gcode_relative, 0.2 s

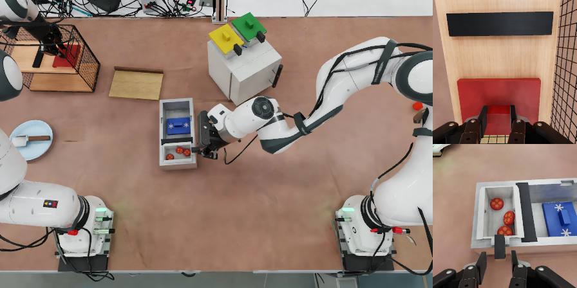R 234 86 116, -3 55 -83, 100 6 0, 36. L 624 650 189, -1 -13 -99, 100 -6 -1, 32. Camera -90 27 1044, 34 0 -94, 0 -100 0

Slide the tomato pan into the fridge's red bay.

T1 G91 G1 X0.4 Y1.3 Z-5.3 A0.0 B0.0 C0.0 S36.0
T2 G91 G1 X0.3 Y0.0 Z6.7 A0.0 B0.0 C0.0 S0.4
